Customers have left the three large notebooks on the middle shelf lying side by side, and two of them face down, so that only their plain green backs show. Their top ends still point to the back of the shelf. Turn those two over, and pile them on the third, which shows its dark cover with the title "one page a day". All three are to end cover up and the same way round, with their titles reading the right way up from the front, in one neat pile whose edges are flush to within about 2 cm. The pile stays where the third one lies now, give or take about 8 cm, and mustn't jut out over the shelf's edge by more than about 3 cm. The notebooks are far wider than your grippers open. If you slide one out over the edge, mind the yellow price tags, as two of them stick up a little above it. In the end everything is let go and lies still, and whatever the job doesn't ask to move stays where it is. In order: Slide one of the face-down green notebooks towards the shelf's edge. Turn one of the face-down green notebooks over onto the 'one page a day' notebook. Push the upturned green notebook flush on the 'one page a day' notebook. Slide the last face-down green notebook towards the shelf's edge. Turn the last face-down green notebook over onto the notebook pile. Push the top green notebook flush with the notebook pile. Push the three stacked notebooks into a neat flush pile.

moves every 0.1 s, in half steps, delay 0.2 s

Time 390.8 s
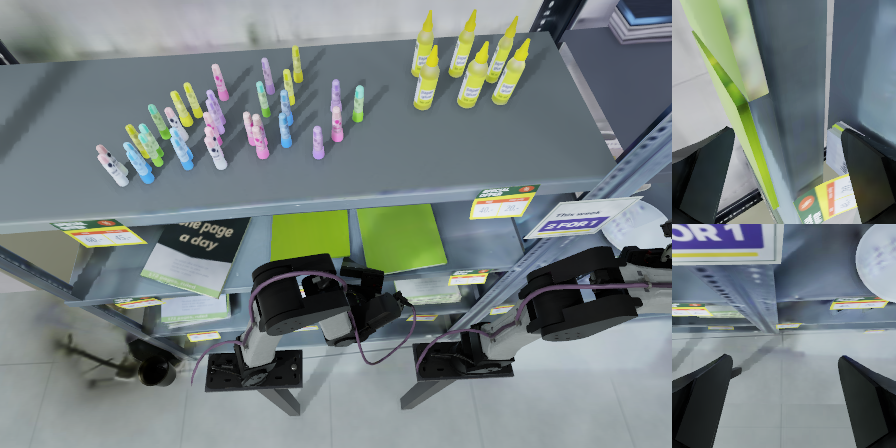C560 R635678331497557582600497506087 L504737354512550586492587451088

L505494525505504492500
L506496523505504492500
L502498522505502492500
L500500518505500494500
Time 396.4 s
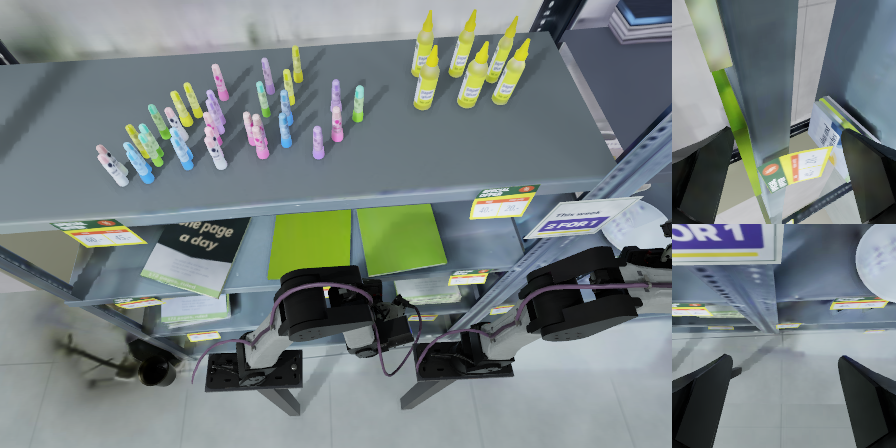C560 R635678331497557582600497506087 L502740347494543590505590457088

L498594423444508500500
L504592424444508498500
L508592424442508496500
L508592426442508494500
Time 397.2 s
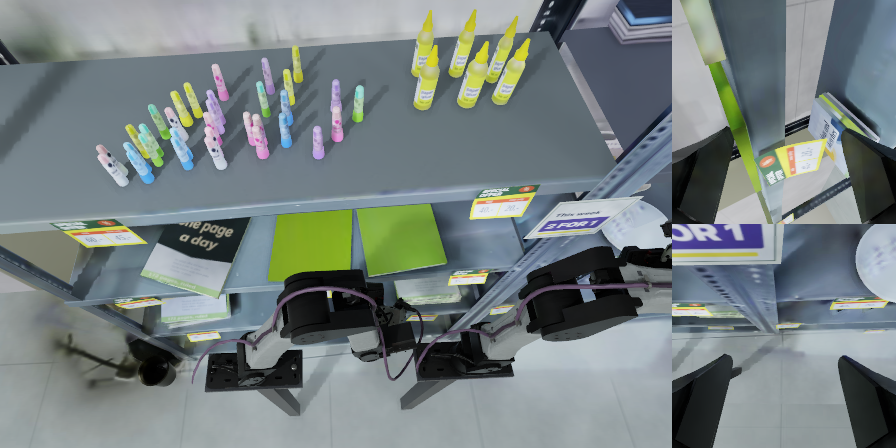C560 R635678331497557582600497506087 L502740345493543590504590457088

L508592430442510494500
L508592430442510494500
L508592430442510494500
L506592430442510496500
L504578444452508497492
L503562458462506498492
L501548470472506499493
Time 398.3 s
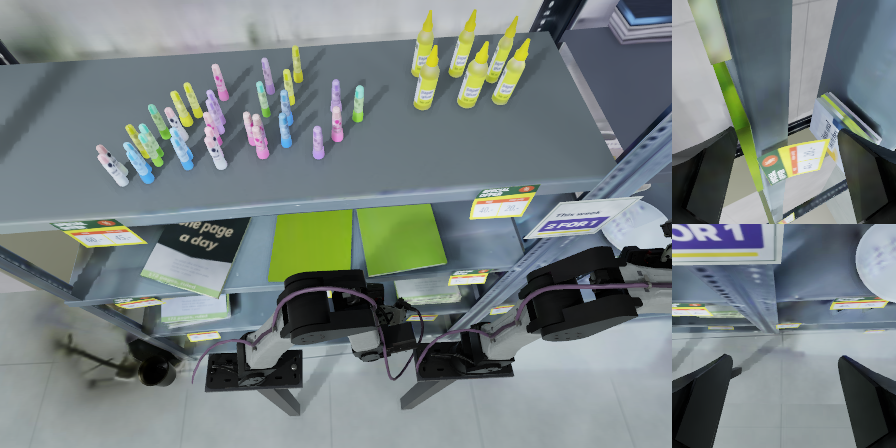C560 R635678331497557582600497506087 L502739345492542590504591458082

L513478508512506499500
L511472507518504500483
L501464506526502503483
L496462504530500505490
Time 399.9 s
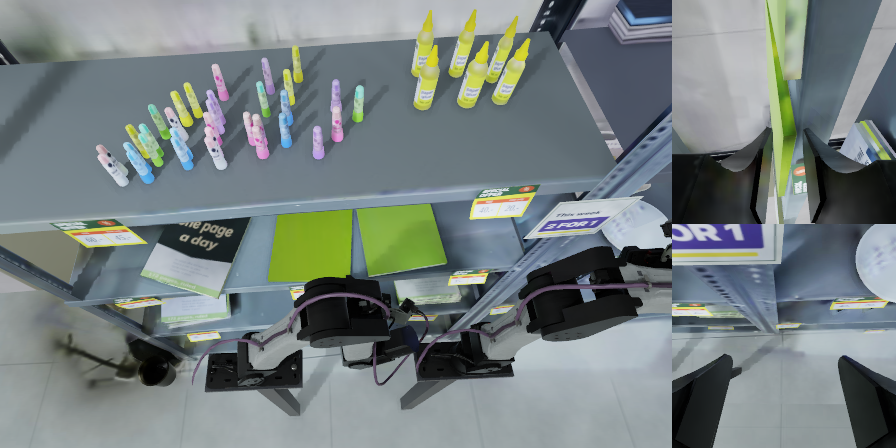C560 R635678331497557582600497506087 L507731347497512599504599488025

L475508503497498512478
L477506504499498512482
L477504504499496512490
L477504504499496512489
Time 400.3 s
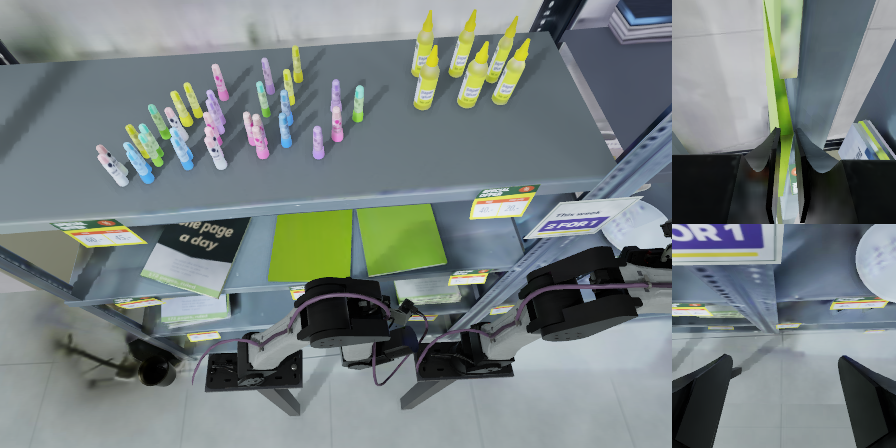C560 R635678331497557582600497506087 L506731347498513599504599487011

L477504504499496512489
L477504504499496512490
L477504504499496510490
L477504504499496510490
L477504504499496512490
L477504504499496512490
L477504504499496512490
L477504504499496512490
L477504504499496510490
L488496503499498508505
L496490500501500506500
L494482499503498510500
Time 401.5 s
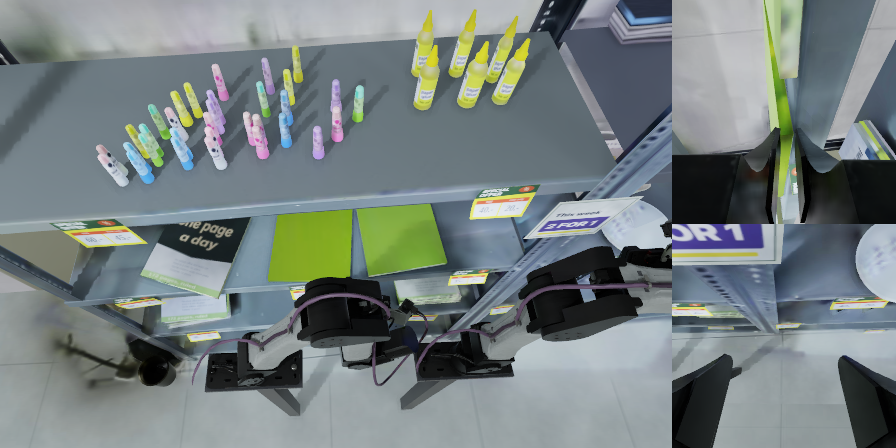C560 R635678331497557582600497506087 L506731347498513599504599487012

L494476499505498511500
L489478493502498514500
L483482486502500516500
L485482476502502514500
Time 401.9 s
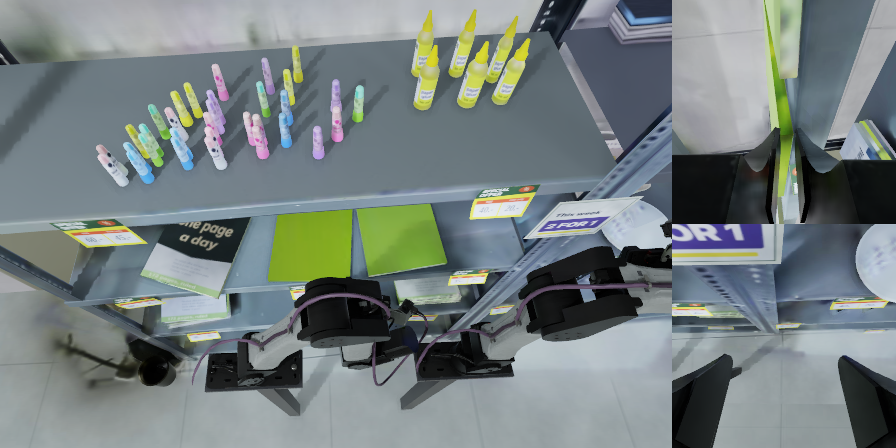C560 R635678331497557582600497506087 L506731347498513599503599487012

L487480470503504510500
L494480465503508508500
L496478461501510506500
L497478455501514506500
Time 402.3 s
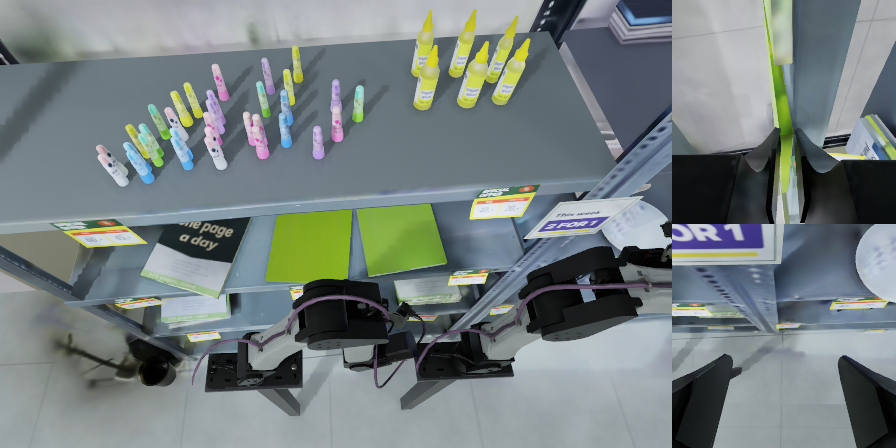C560 R635678331497557582600497506087 L505731346497513599500599487012

L500476450501516506500
L504480462500512502505
L503484476498508500500
L500500500500500500505
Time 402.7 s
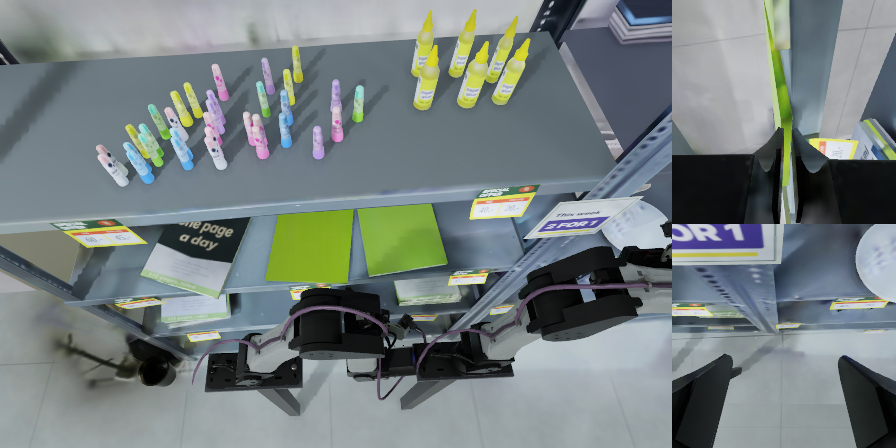C560 R635678331497557582600497506087 L506731340502513599499599487006

L500500500500500500505
hold
L498500498500502504505
L496498498
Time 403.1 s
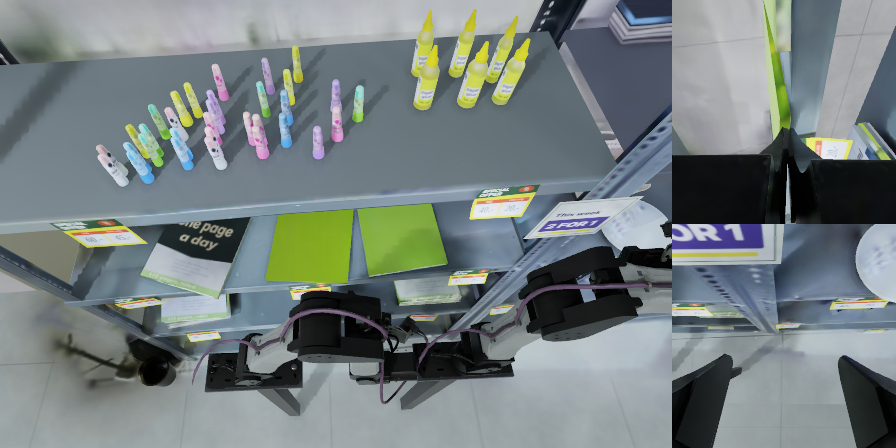C560 R635678331497557582600497506087 L508731339504514599502599486000

L496498498
L494498497499500508500
L492500497499500508500
L494500497499500506500
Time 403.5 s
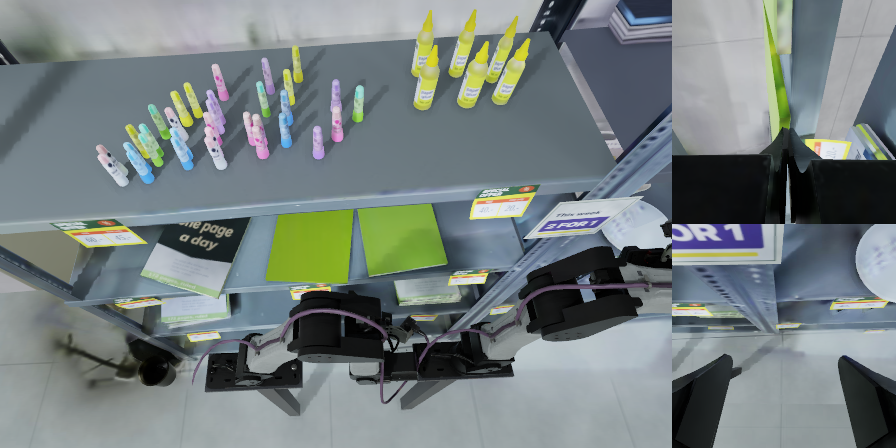C560 R635678331497557582600497506087 L508730339505514599503599486000

L492500499499500506500
L494500499
L496500500
hold
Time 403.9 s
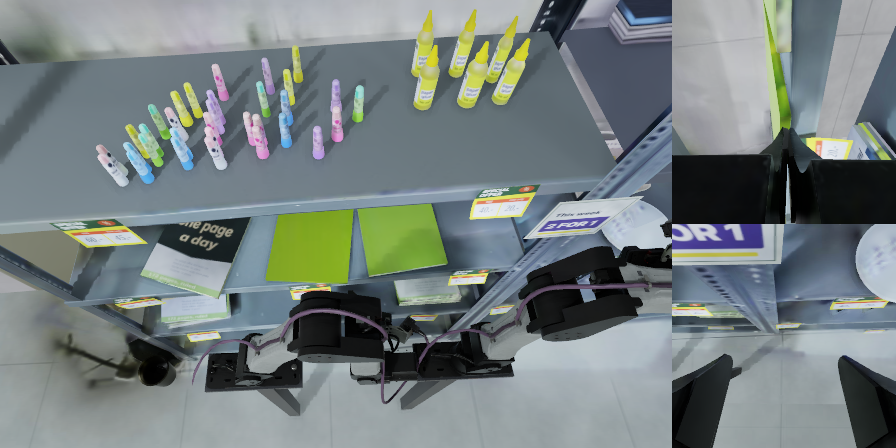C560 R635678331497557582600497506087 L507730339504514599501599486000

hold
hold
hold
hold
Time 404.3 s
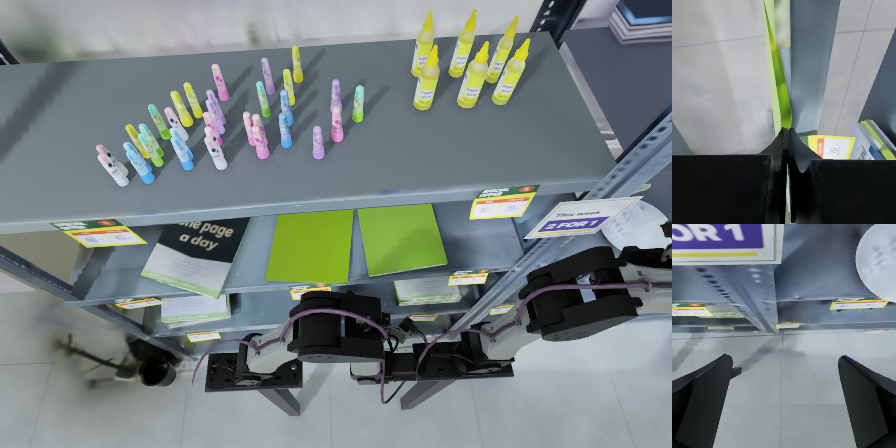C560 R635678331497557582600497506087 L507730339504514599500599486000

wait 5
L504502500500502498540
L508504499498502496540
L504508502499502494528
L497510508499502494500
L490504515499502494500
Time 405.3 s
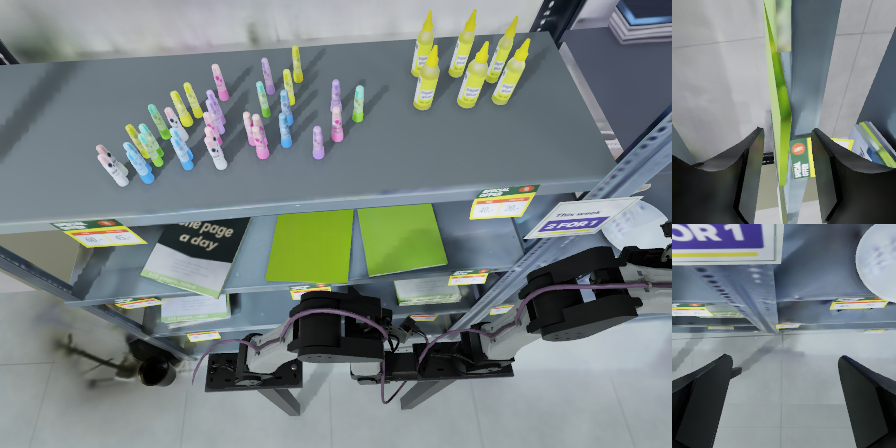C560 R635678331497557582600497506087 L508730339504514599501599486039

L488498521501504492500
L485494526501502494500
L487490529503502494500
L489498527500502498493
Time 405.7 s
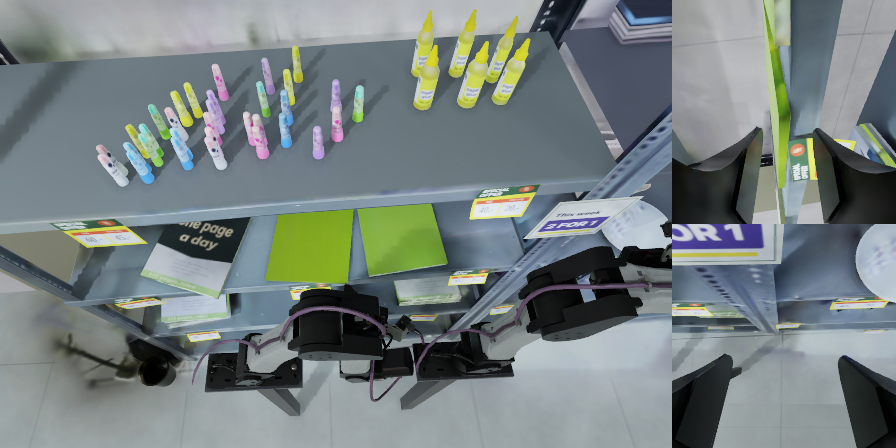C560 R635678331497557582600497506087 L505731341505513599502599487041

L485506525500502504493
L488508521498502504489
L488508519498502504493
L492506515498502502494
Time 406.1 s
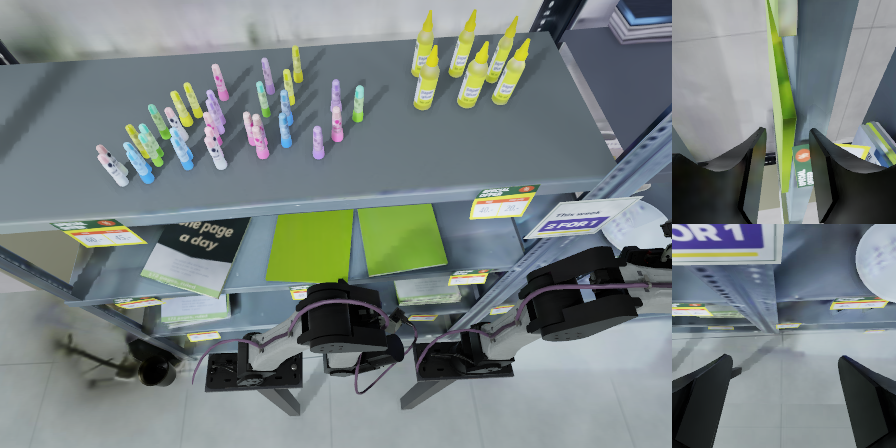C560 R635678331497557582600497506087 L502731344503512599500599488035

L495506511
L497504508498504498492
L498504504498504498493
L498502504498502498476
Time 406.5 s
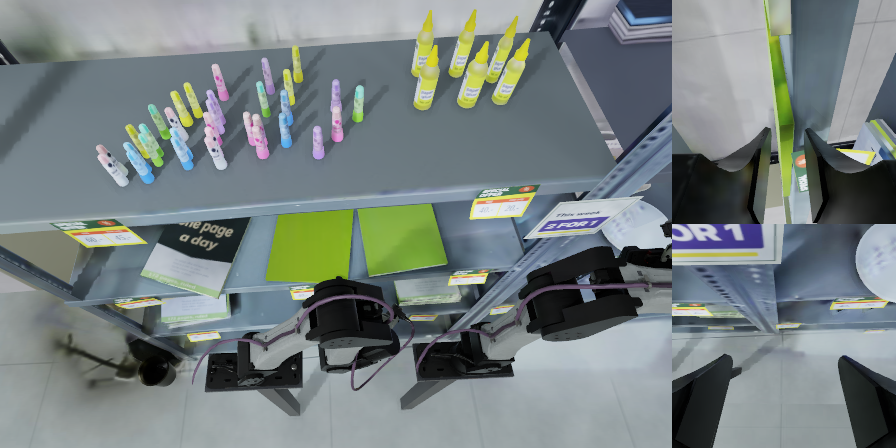C560 R635678331497557582600497506087 L500731347502513599498599488026

L498498504498502498479
L496502504498502498489
L498504504496502498489
L500504504498502500489
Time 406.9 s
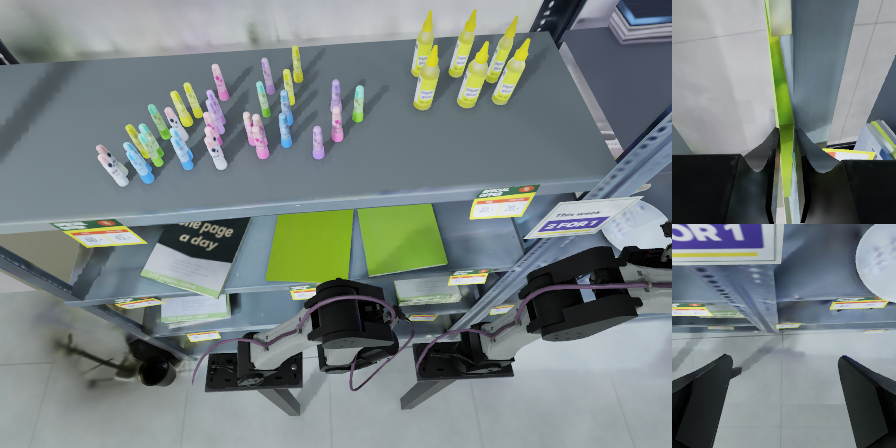C560 R635678331497557582600497506087 L500731347503512599498599488012

L496496502
L496488502500500500490
L494482501500498500490
L496474502502498498490
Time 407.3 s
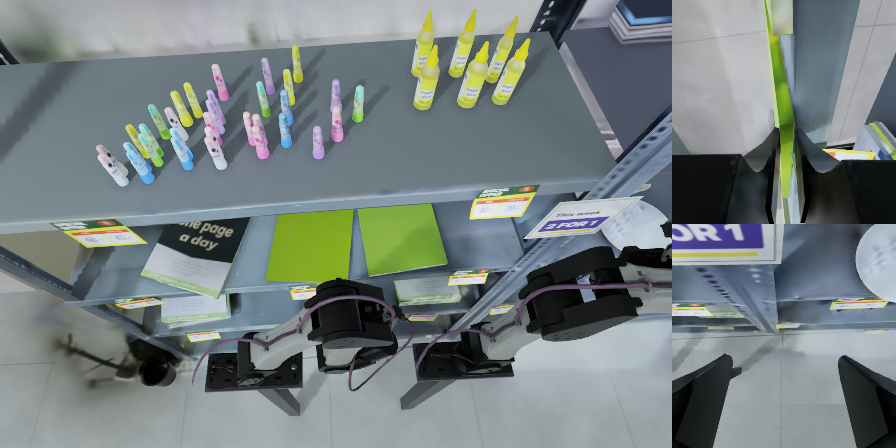C560 R635678331497557582600497506087 L500731347503512599499599488012

L496470502
L496470502
L496474502
L496478500
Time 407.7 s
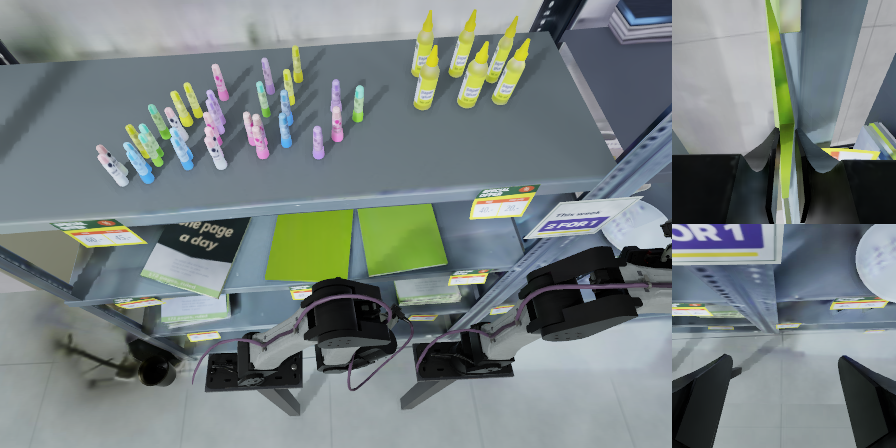C560 R635678331497557582600497506087 L500730347504513599499599487012

L494482499
L494482499
L494482499
L496482500
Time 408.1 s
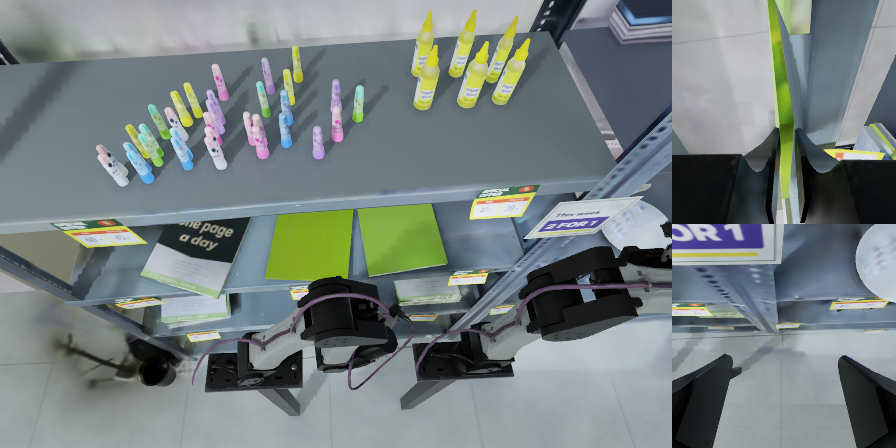C560 R635678331497557582600497506087 L500729347504513599500599487012

L496484500
L496490500
L494494497
L494496497
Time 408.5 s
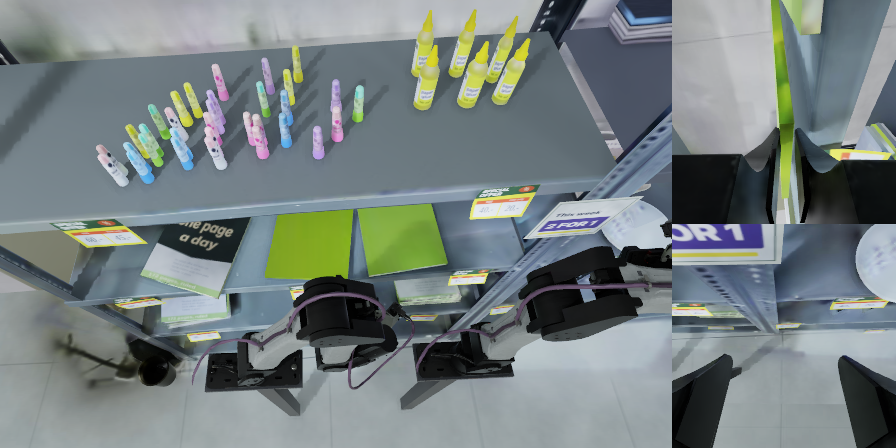C560 R635678331497557582600497506087 L500728347504513599500599487012

L494496497
L496496498
L496496498
L496498500
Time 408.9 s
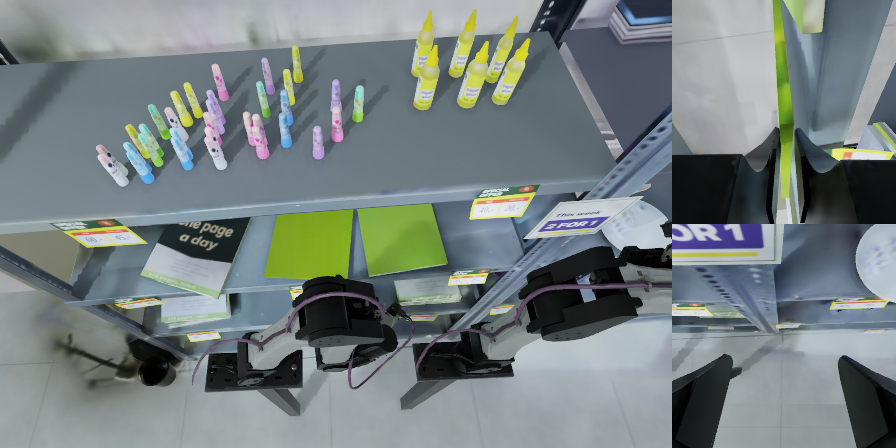C560 R635678331497557582600497506087 L500727347503512599499599488011

hold
hold
hold
L489506495500496504490
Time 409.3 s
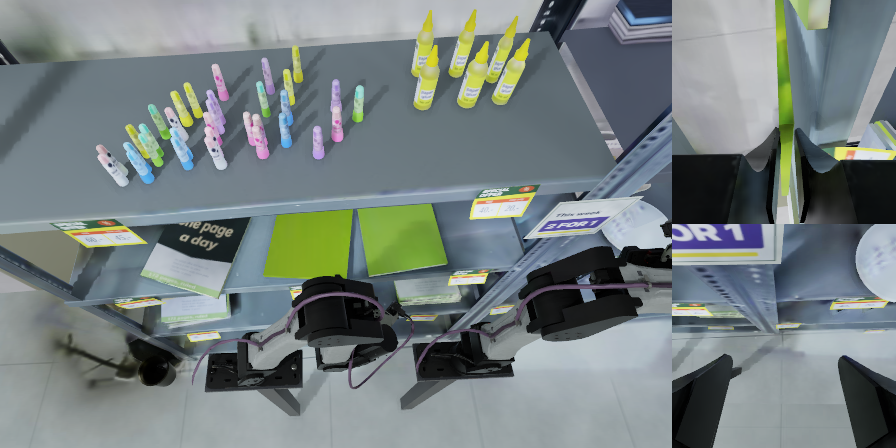C560 R635678331497557582600497506087 L500727347502512599499599488011

L477510489497492510490
L475508487497492510490
L482508484497494510490
L484508482497496510490
L482508480497498512490
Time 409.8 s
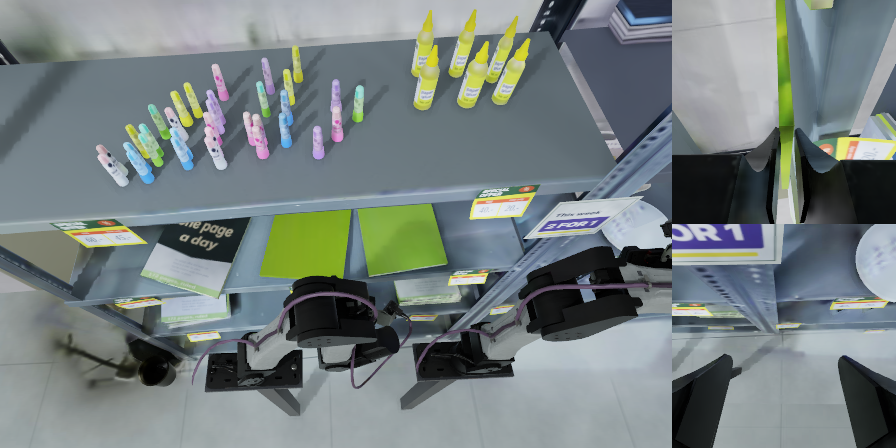C560 R635678331497557582600497506087 L497726346498512599498599488011

L482504480497498512490
L482500480497498510490
L486498478495496508490
L488494479493496507490
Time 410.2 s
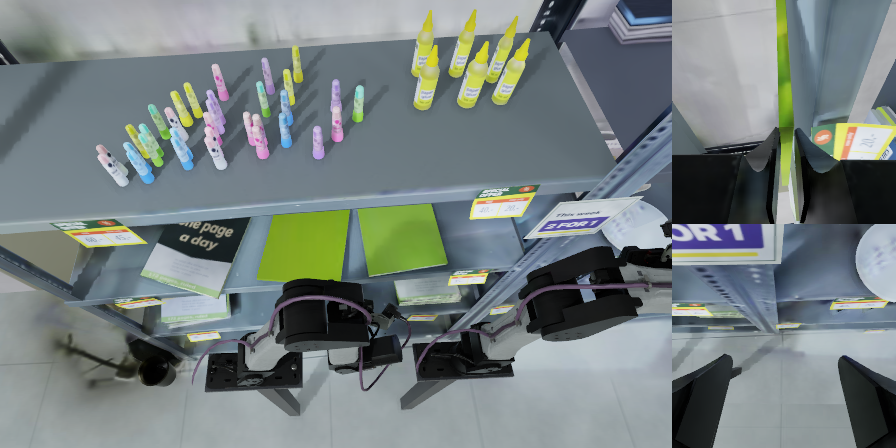C560 R635678331497557582600497506087 L496726343496511599498599489011

L493496477493494505490
L493500475491492505490
L501514476491492505490
L503524476489494505490
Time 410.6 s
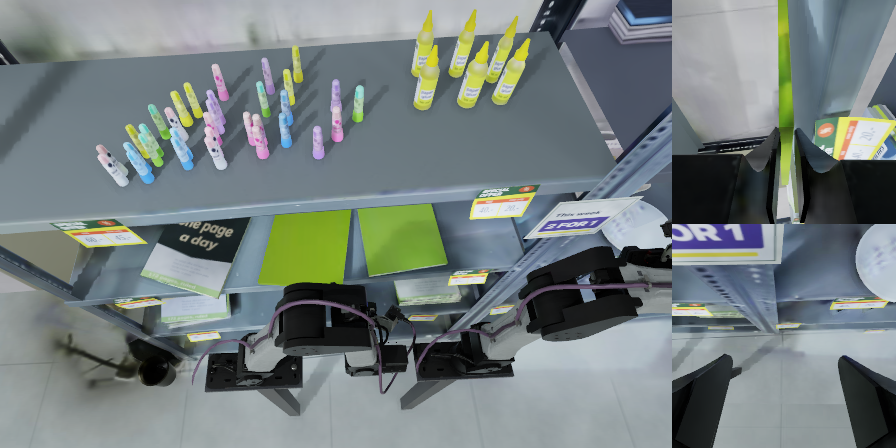C560 R635678331497557582600497506087 L497724341495511599502599489011

L502540480487494505490
L502552484486496502490
L497554488486494502490
L495554487484492500490
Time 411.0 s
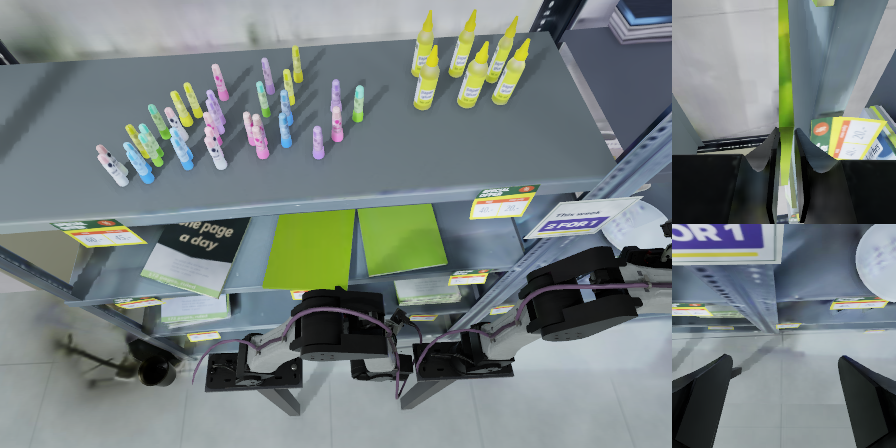C560 R635678331497557582600497506087 L500725339495511599502599490011

L499550490484494496526
L503546490485494494526
L507542495487498494523
L506538497488502499500
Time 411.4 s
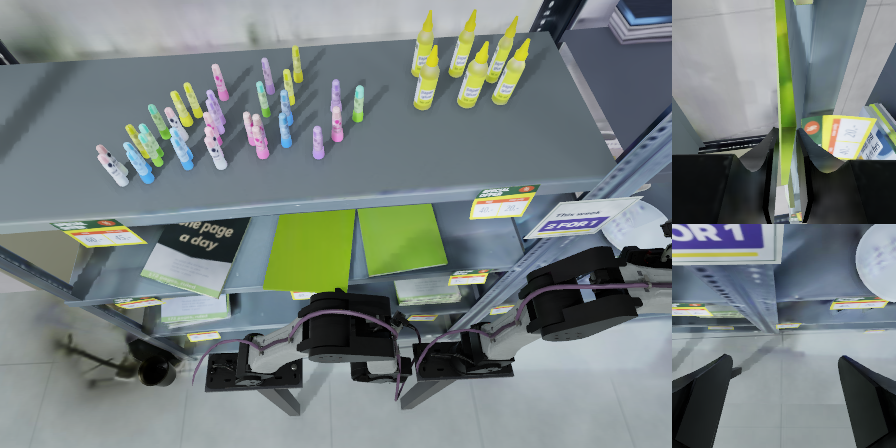C560 R635678331497557582600497506087 L500728339494512599501599488025

L500532504488506497500
L497524510489508495500
L492510515489510491500
L498502518491510487500
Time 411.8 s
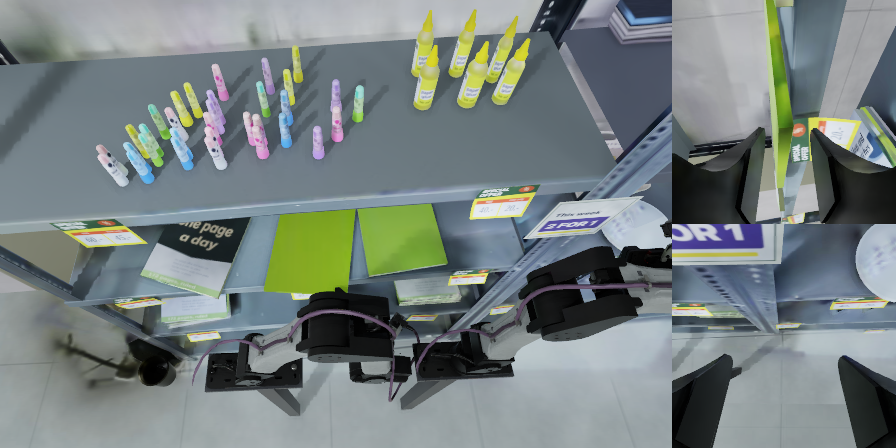C560 R635678331497557582600497506087 L499731339497513599502599487037

L492504517491508489500
L494508513491508493500
L499510510491508493500
L505512507491508493500
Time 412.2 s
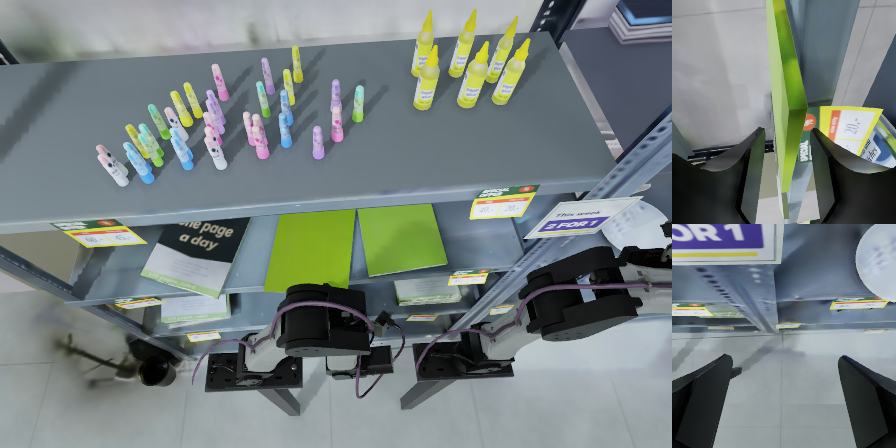C560 R635678331497557582600497506087 L493730341500513599502599487037

L508516505489506493500
L508520503489504495500
L502522502488504499500
L496524502488504503500
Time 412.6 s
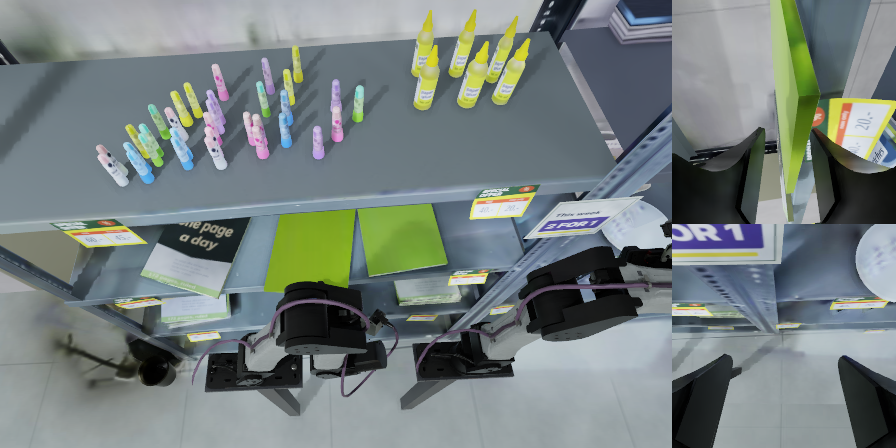C560 R635678331497557582600497506087 L490728342500512599501599488037

L492526501488504503500
L492526501488502503500
L498526502488504501500
L502526502488504501500
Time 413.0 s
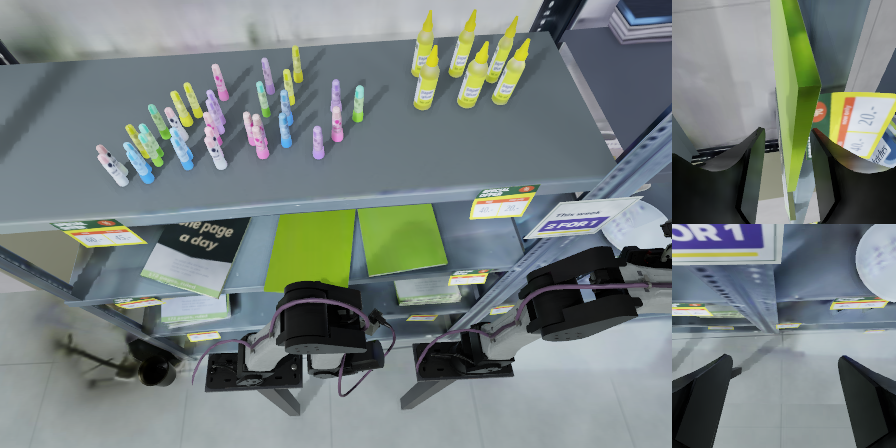C560 R635678331497557582600497506087 L488728342500512599499599488037

L504526500488504501500
L506526501486504500500
L508526501486504500500
L508526501486504500500
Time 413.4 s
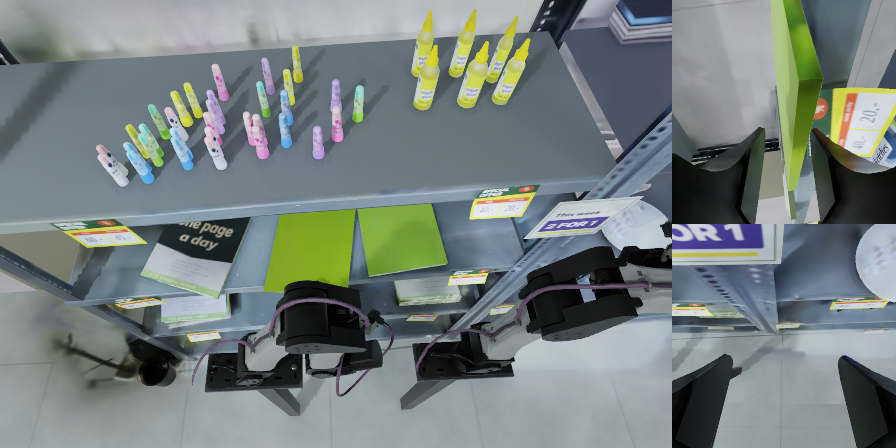C560 R635678331497557582600497506087 L487728342500512599499599488037

L508524501488504499500
L506520499492502499500
L504514498
L502508500
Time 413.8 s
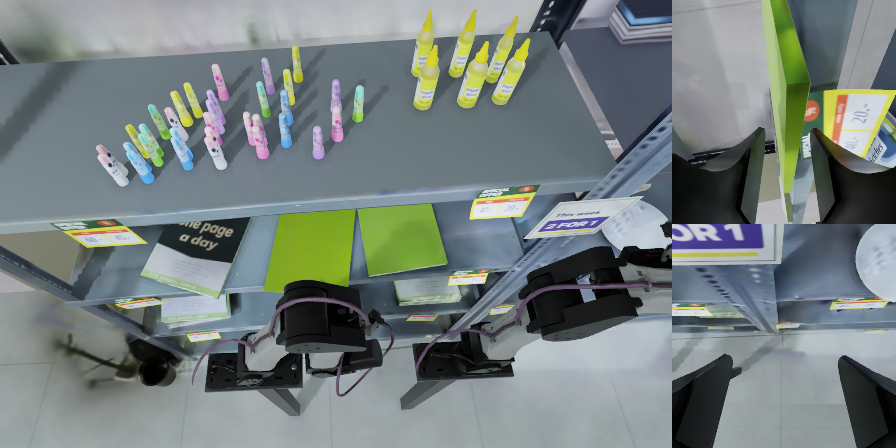C560 R635678331497557582600497506087 L487730342501516599499599484037

hold
hold
hold
hold
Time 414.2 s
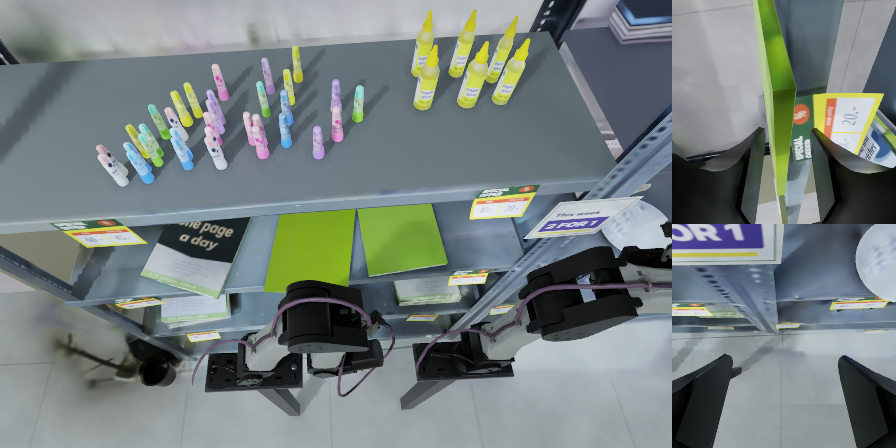C560 R635678331497557582600497506087 L488732342501518598500598482037

hold
L499496506500500502491
L501494510498500502491
L501492512498500502484
L505490511496502500489
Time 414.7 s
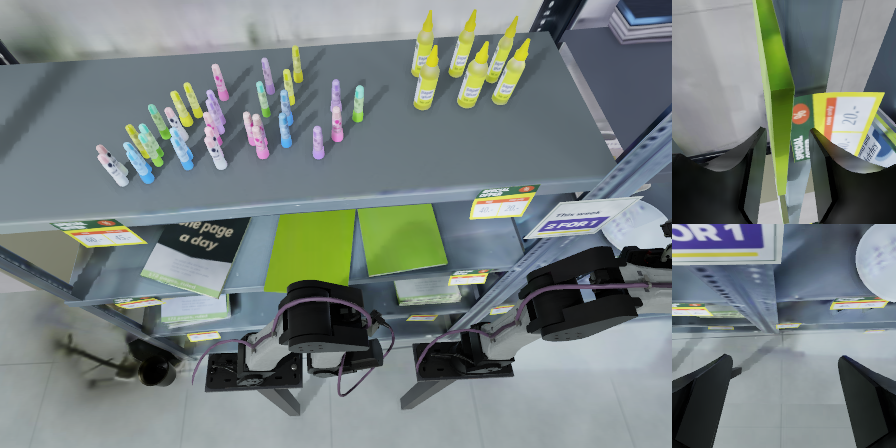C560 R635678331497557582600497506087 L488732342500518598499598482032

L507492507498502498475
L510494503499504494481
L510498501497504494486
L508500501496504496486
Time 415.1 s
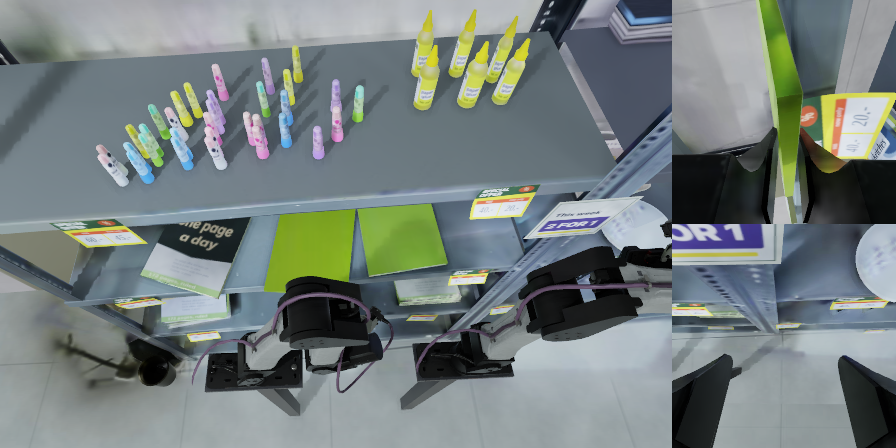C560 R635678331497557582600497506087 L487731344499518598497598482015

L508500501496504496486
L508460499496504496490
L508422499496504498490
L504390498494504495490
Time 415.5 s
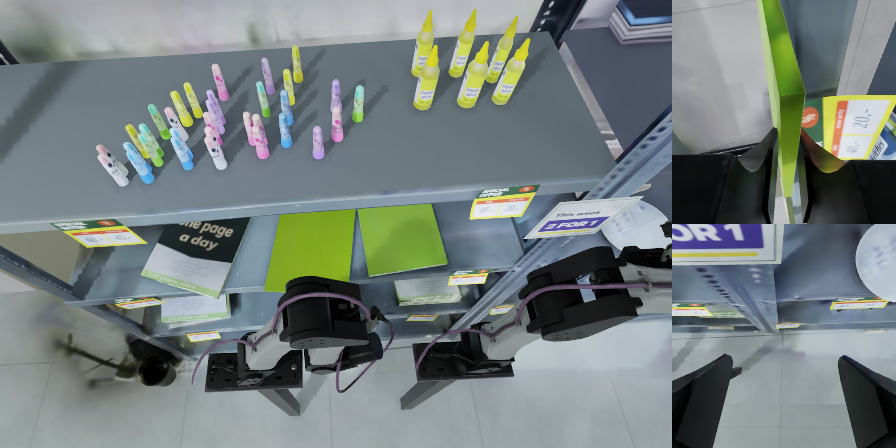C560 R635678331497557582600497506087 L487730344499518598498598482015

L496386500494506495488
L483392504492508495490
L477390509494510495490
L464384516501510492490
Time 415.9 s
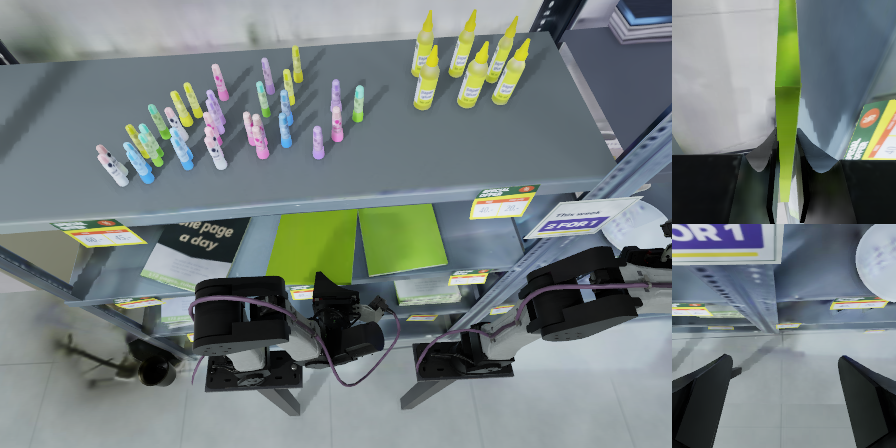C560 R635678331497557582600497506087 L489716344503520598507598480011

L455380521504512486490
L453388523506516483490
L455394521506520479490
L460402518509524475490
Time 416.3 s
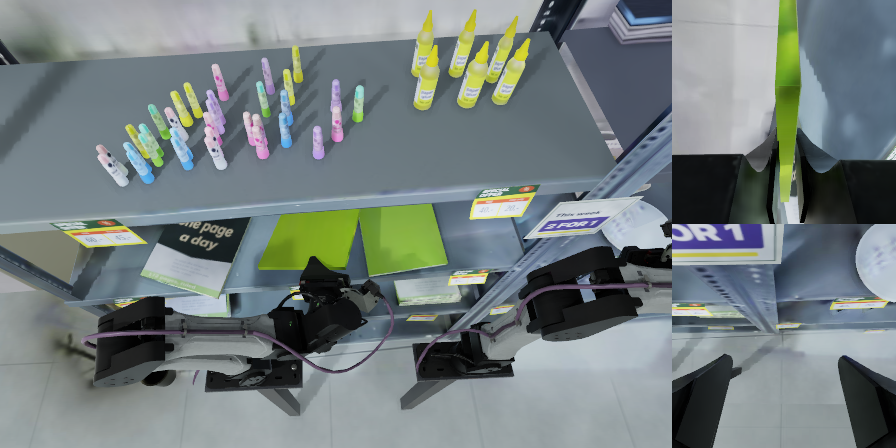C560 R635678331497557582600497506087 L486698347516523596523594473011

L468404515510528469490
L475402509508530461490
L483394504512532451490
L491386495512534443490
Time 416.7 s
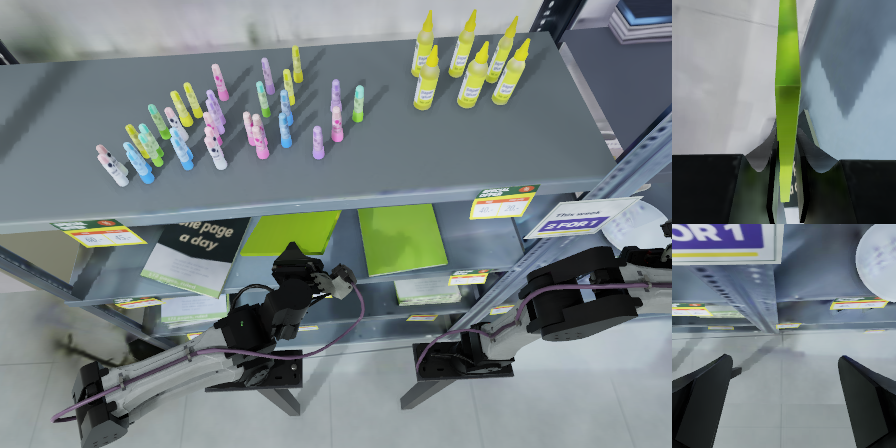C560 R635678331497557582600497506087 L475689350524521595533590471011

L495382489513534437490
L502384480514532433490
L509378475518530430490
L519378472522530430490
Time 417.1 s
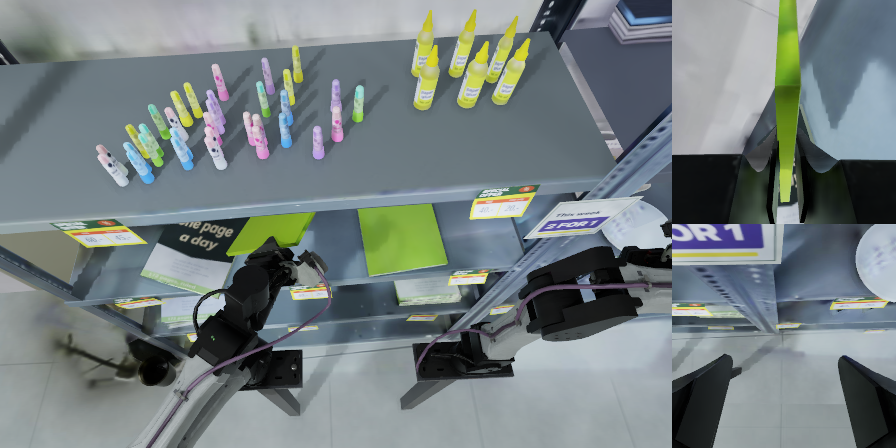C560 R635678331497557582600497506087 L464686352528523593550580466011

L521374470523528434490
L521372470527522441490
L526374469528520447490
L528382469527518455490
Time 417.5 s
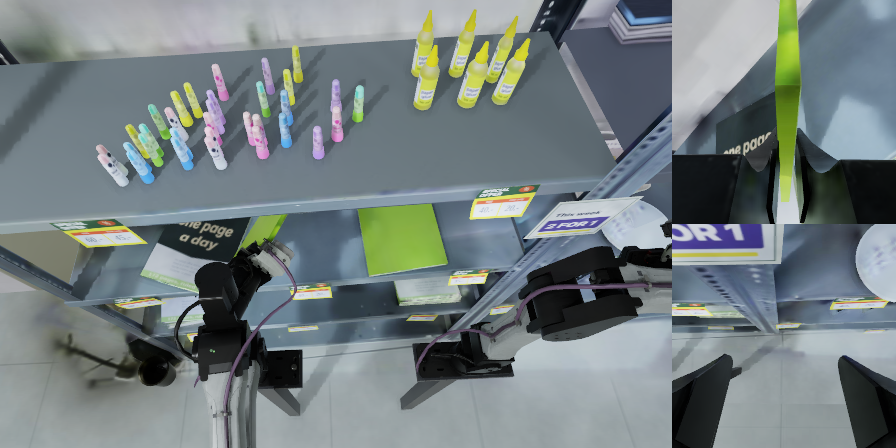C560 R635678331497557582600497506087 L456686350528522594577554465011

L527394471523516460490
L521406472518510464490
L521416474514508467490
L517426476510504467490
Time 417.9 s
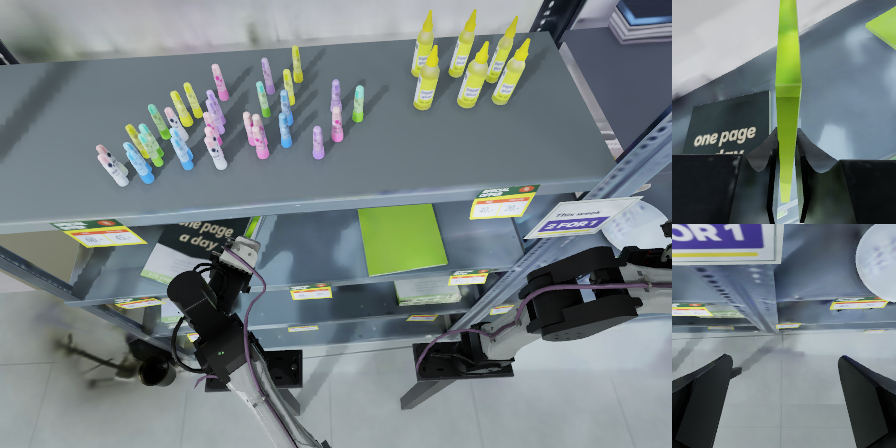C560 R635678331497557582600497506087 L451681347524513596592528473011

L514436479506502466490
L510442481504500464490
L508446485504500464490
L506448487504498462490
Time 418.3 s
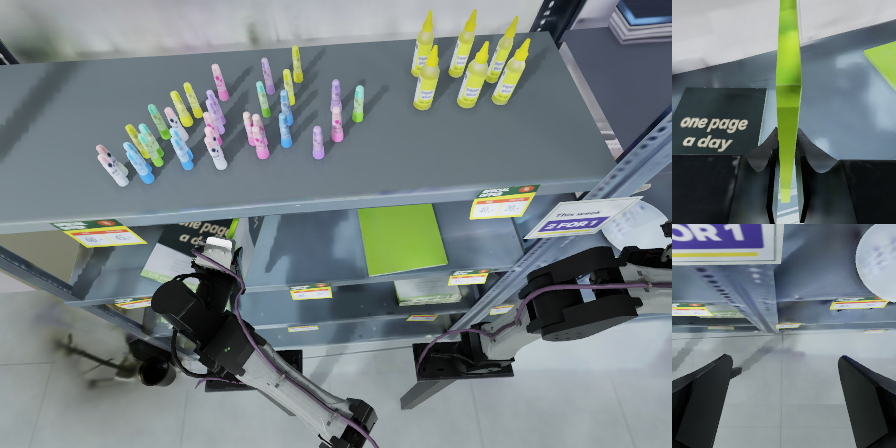C560 R635678331497557582600497506087 L448678344517509598598510482011

L505452489502498462490
L505452491502498460490
L501454492503498458490
L497456494503498456490
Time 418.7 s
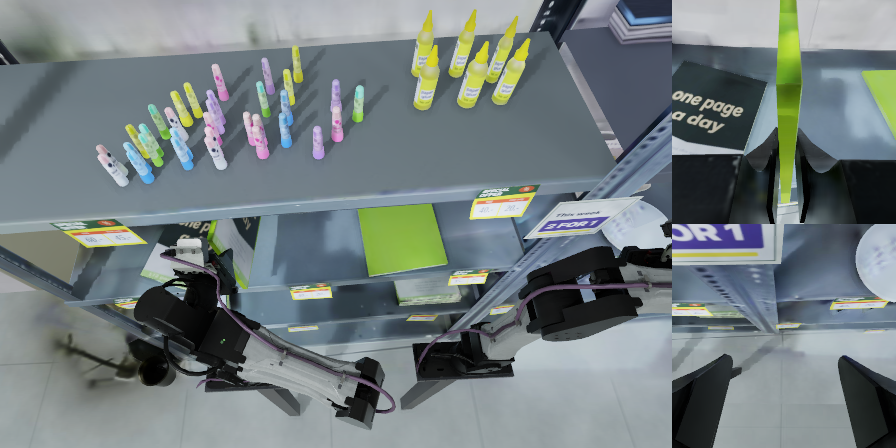C560 R635678331497557582600497506087 L442676342506510599599484496011

L494458495505498456490
L490458497507500456490
L488460499507500456490
L482460500509500455490
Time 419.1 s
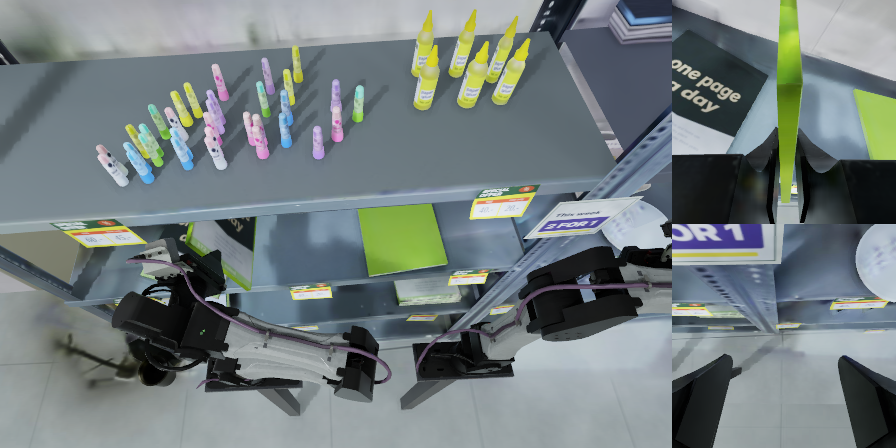C560 R635678331497557582600497506087 L435676341497514599591460509011

L476462499511500455490
L468470498511500455490
L462472500511500453490
L456482499513502455490
